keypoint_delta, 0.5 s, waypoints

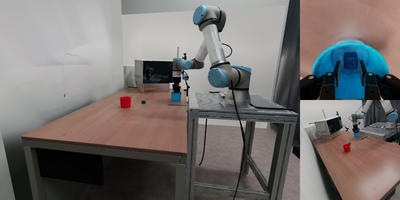R 233 306 1515, 1 100 0, -22 0 98, 34. Camera 356, 0 23 97, 100 0 0

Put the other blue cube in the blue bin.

R484438494506499481494499518
